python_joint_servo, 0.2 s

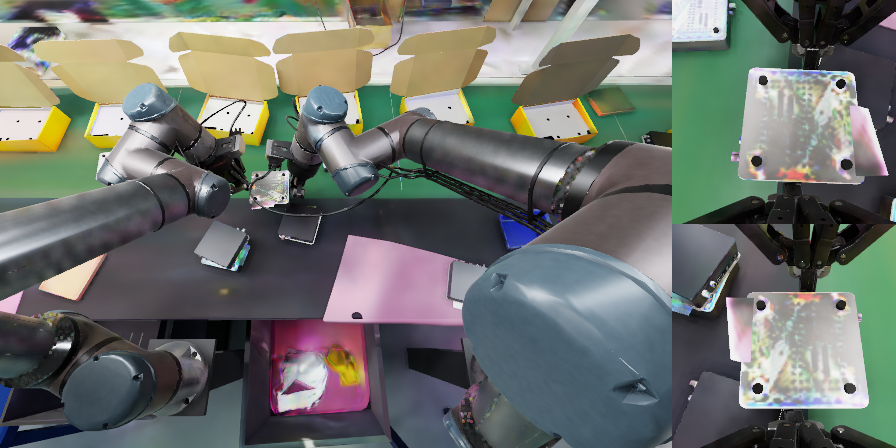R joints 120 -64 99 -135 -73 121, 453 122 89, -2 33 -95, 100 3 -1, 0. L joints 66 -84 125 -139 -106 -117, 461 246 93, 1 -30 -96, -100 -4 0, 0. Camera 72 5 750, 39 0 -92, 0 -100 0
right.servo_j([2.094, -1.118, 1.733, -2.349, -1.268, 2.103])
right.gripper.move(0.000)
left.servo_j([1.145, -1.458, 2.176, -2.431, -1.848, -2.040])
left.gripper.move(0.000)

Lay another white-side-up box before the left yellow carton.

right.servo_j([2.111, -1.069, 1.671, -2.362, -1.262, 2.141])
left.servo_j([1.195, -1.414, 2.132, -2.406, -1.868, -1.963])
